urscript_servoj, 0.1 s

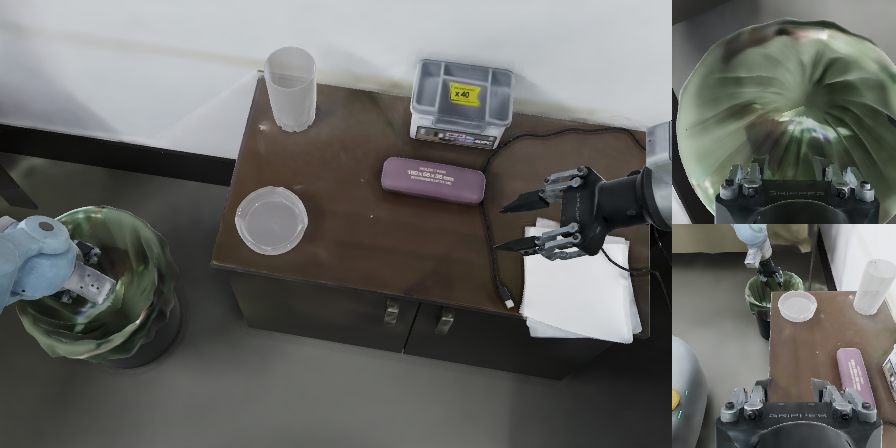R joints 51 36 -99 93 61 -5 -49, 469 -117 623, 0 67 -75, 100 0 0, 44. L joints 6 -31 71 -71 14 12 31, 428 492 252, 23 17 -96, -94 30 -17, 50. Camera 114 11 1384, 39 7 -92, 19 -98 0
servoj([0.8945, 0.6250, -1.7273, 1.6315, 1.0720, -0.0928, -0.8488]) # right
rq_move(146) # right
servoj([0.1065, -0.5388, 1.2442, -1.2334, 0.2509, 0.2018, 0.5383]) # left
rq_move(131) # left

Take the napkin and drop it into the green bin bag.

rq_move(145) # right
servoj([0.0194, -0.4181, 1.2351, -1.4265, 0.2772, 0.2328, 0.6327]) # left
